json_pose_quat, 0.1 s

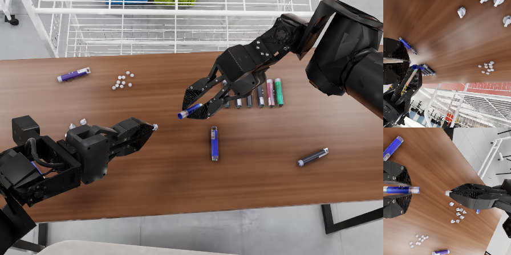R 463 -63 116, -23 64 -73, 84 51 18, 13. L 416 20 141, 46 -71 -53, 61 -17 77, 2. Camera 145 -10 901, 34 -6 -94, -6 -100 5
{"right": {"position": [0.463, -0.063, 0.116], "rotation": [0.270, -0.427, -0.826, -0.249], "gripper": 0.013}, "left": {"position": [0.416, 0.020, 0.141], "rotation": [0.485, 0.764, 0.424, 0.034], "gripper": 0.002}}

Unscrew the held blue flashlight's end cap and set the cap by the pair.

{"right": {"position": [0.473, -0.076, 0.112], "rotation": [0.221, -0.388, -0.866, -0.226], "gripper": 0.000}, "left": {"position": [0.413, 0.052, 0.133], "rotation": [0.457, 0.797, 0.391, 0.059], "gripper": 0.000}}
